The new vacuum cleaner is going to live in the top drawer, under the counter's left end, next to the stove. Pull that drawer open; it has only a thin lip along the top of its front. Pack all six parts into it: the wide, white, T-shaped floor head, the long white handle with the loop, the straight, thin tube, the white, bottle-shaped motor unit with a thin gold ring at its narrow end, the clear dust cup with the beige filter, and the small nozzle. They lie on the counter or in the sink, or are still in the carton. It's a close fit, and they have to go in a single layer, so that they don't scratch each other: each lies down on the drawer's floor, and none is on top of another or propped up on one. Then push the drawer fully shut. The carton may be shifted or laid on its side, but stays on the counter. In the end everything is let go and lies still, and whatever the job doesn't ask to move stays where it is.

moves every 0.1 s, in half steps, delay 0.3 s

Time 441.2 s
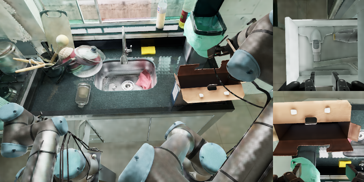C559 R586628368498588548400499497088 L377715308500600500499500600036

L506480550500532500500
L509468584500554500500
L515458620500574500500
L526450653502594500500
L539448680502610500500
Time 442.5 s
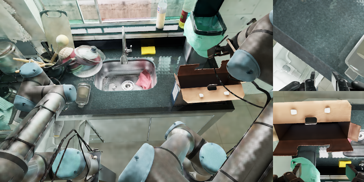C559 R586628368498588548400499497088 L390703352500600499582501557036

L579500599500564498500
L552500564500542498500
L533500538500524498500
L516500520502512500500
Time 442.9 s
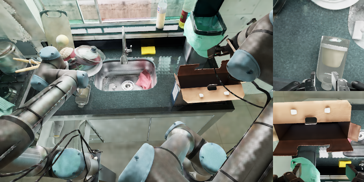C559 R586628368498588548400499497088 L403702373500600499599501515036

L508500510
L505500505
hold
hold
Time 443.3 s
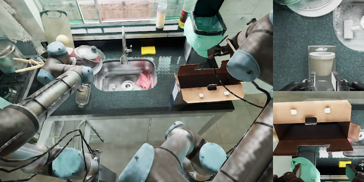C559 R586628368498588548400499497088 L408702379500600499600500502036

hold
hold
hold
L498500500498500500540
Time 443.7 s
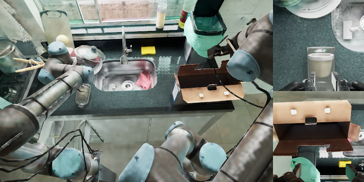C559 R586628368498588548400499497088 L408702379500600500600500501036

L498500500500500500540
L498500500500500500540
L500498500500500500540
L500498500500500500538
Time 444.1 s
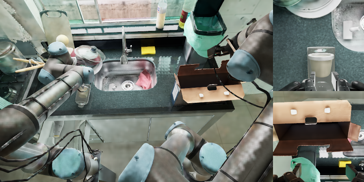C559 R586628368498588548400499497088 L408702379499600500600501501036

L500498500500500500522
L500498500500500500510
L500498500500500500511
hold
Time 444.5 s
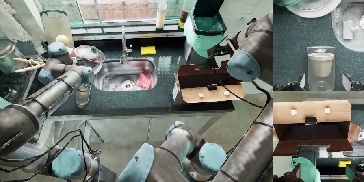C559 R586628368498588548400499497088 L408702379499600500600501501076

hold
hold
hold
hold
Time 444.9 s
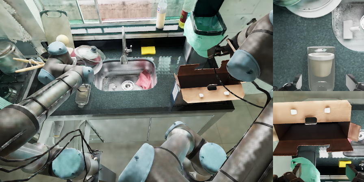C559 R586628368498588548400499497088 L408702379499600500600501501087

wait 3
L500514502
L498526502
L496536501
L494538501
L496542499
L496544499
L496548499
L498546500
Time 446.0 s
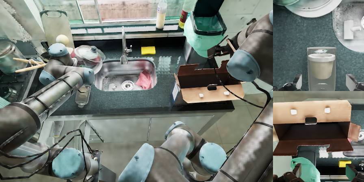C559 R586628368498588548400499497088 L408705380499600500600501501087

L498546500
L498548498
L498550498
L498548498
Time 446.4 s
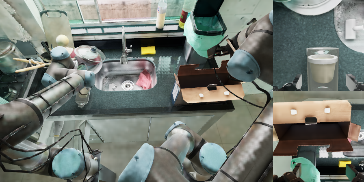C559 R586628368498588548400499497088 L408710380499600500600501501087

L498548498
L498546498
L498540498
L500536498
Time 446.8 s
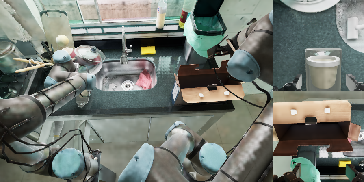C559 R586628368498588548400499497088 L407716380499600500600501501087

L500530498
L500526498
L500524498
L500522498
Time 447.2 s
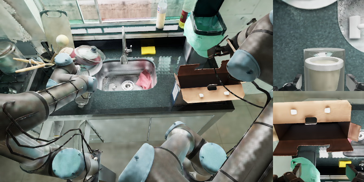C559 R586628368498588548400499497088 L407720380499600500600501501087

L500522498
L500518498
L500514498
L500508498
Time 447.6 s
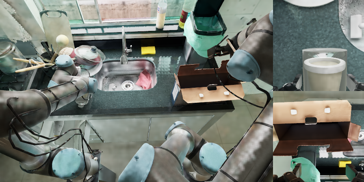C559 R586628368498588548400499497088 L407723380499600500600501501087

L500506498
L500504500500500500460
L500502500500500500460
L500500500500500500460
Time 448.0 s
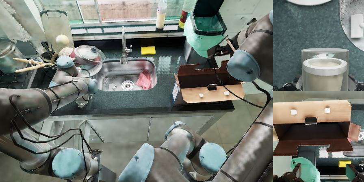C559 R586628368498588548400499497088 L407724380499600500600501501087

hold
L498494498500500500460
L498494498500500500460
L500494498500500500460
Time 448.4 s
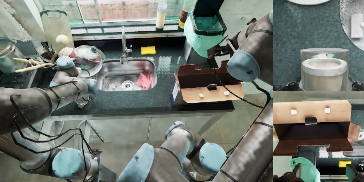C559 R586628368498588548400499497088 L407725380499600500600501501079

L500494500
L500494500
L500494500
L500494500
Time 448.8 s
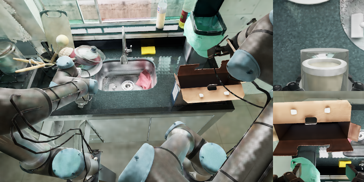C559 R586628368498588548400499497088 L407725379499600500600501501079

L500490500
L500484502
L500478502
L500474502
L500468502
L500462502
L500458502
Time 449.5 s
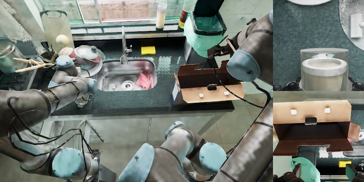C559 R586628368498588548400499497088 L407723379499600500600501501079

L500466502
L500476502
L500486502
L500494502
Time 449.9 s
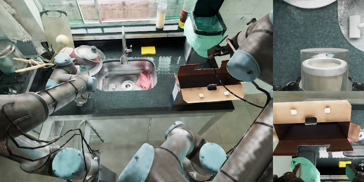C559 R586628368498588548400499497088 L407719379499600500600501501079

hold
hold
hold
hold
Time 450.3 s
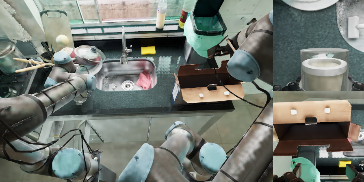C559 R586628368498588548400499497088 L407716379499600500600501501079

L497502497500496500490
L486500489500490500490
L471496475498478500490
L452490459498462500490
L431484440498446500490
L414482422500430500490
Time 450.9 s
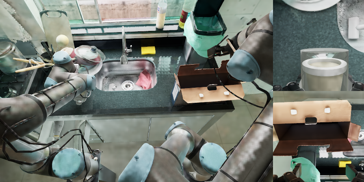C559 R586628368498588548400499497088 L407716379499600500600501502079

L402480403500416500490
L394478385500404500490
L387480367500394500490
L386480353500384500490
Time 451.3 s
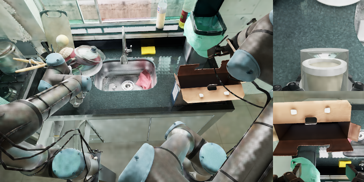C559 R586628368498588548400499497088 L399714373500600500597500522080

L391484340500376500490
L398486329500372500490
L407492323500368500490
L419496317500366498490
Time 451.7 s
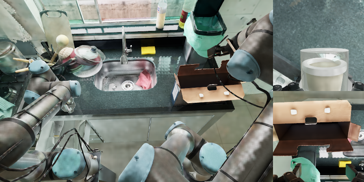C559 R586628368498588548400499497088 L386712359500600500579500561080

L431500315500366498490
L443506318500368498490
L458510325500372500490
L468512334498378500490
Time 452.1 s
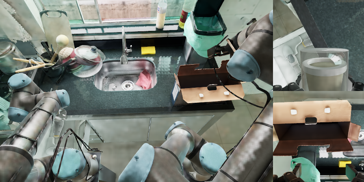C559 R586628368498588548400499497088 L374710338500600500536500593080

L480516346498386500490
L487516360498396500490
L494518376498408500490
L500516396500422500490
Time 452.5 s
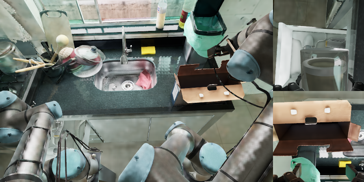C559 R586628368498588548400499497088 L368711317500600500484500599080

L504514417500438500490
L505512440500454500490
L505508460500470500490
L503506476500484500490
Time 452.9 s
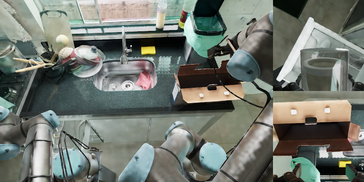C559 R586628368498588548400499497088 L367712302500600500447500585080

L501504486500492500490
L502504492
L501502496
L501502496
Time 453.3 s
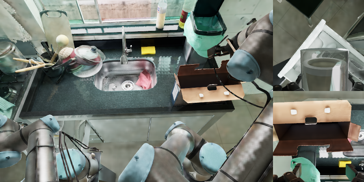C559 R586628368498588548400499497088 L367713297500600500435499576080

hold
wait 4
L499504504498498500490
L496512511498492500490
L491526525500484500490
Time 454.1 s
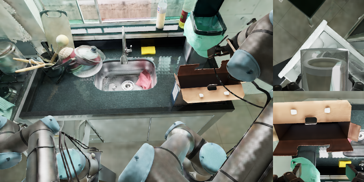C559 R586628368498588548400499497088 L367713296500600500434500575080

L483544539500476500490
L481564551500466500490
L479582561500458500490
L480600565500450500490
L482614566500442500490
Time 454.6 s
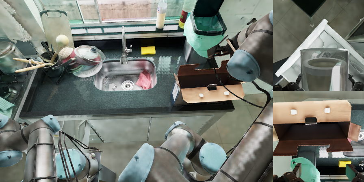C559 R586628368498588548400499497088 L366716298500600500430500571080

L487626561500438500490
L494632554500434500490
L502634546500434500490
L509632535500434500490
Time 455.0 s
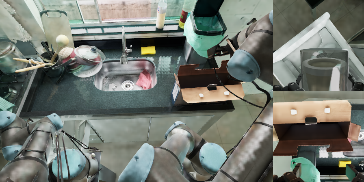C559 R586628368498588548400499497088 L364727306500600500417500556080

L515626524500436500490
L517616514500438500490
L521602507500444500490
L520588502500452500490
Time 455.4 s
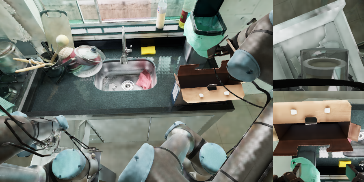C559 R586628368498588548400499497088 L363743311500600500405500531080

L519570498502460500490
L515550497502472500490
L511532498502482500490
L506518499500490500490
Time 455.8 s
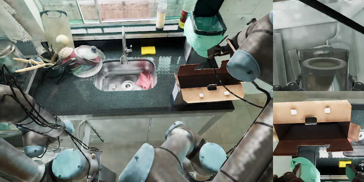C559 R586628368498588548400499497088 L365756312500600500400500508080

L504508501
L502504502
hold
hold
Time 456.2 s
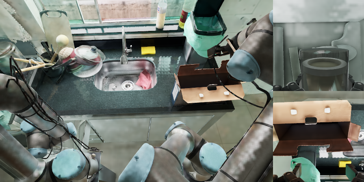C559 R586628368498588548400499497088 L367761312500600500400500498080

hold
L501506513
L504510521
L508516530
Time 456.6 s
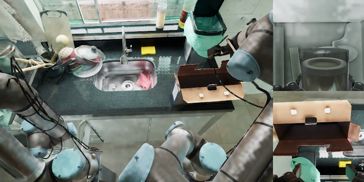C559 R586628368498588548400499497088 L367761312500600500400500497080

L509516535
L510520537
L510520539
L510522539
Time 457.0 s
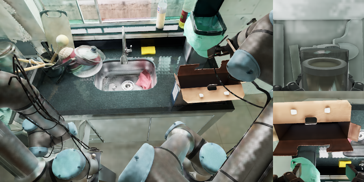C559 R586628368498588548400499497088 L367762314500600500400500498080

L510524539
L508518530
L506524528
L507528526
